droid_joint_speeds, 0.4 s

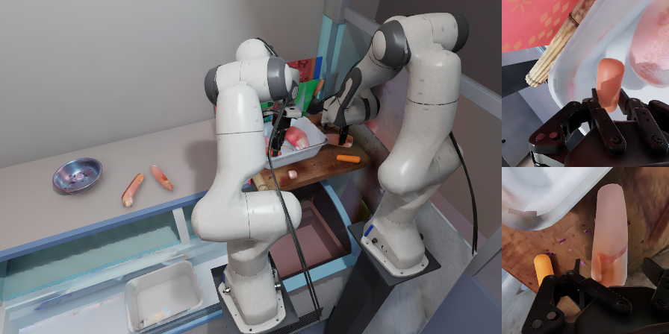R joints 8 16 -19 -147 -3 172 115, 486 -365 517, 17 -13 -98, 81 -54 21, 87. L joints -12 38 -23 -99 16 109 88, 472 -41 531, -32 25 -92, 68 -61 -40, 33. Camera -427 391 1422, 67 -24 -70, -33 -94 0

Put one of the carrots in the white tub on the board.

[-0.03, 0.05, 0.03, -0.02, 0.00, 0.07, 0.01, 0.05, 0.00, 0.05, 0.02, -0.07, 0.03, 0.11, -0.02, 1.00]
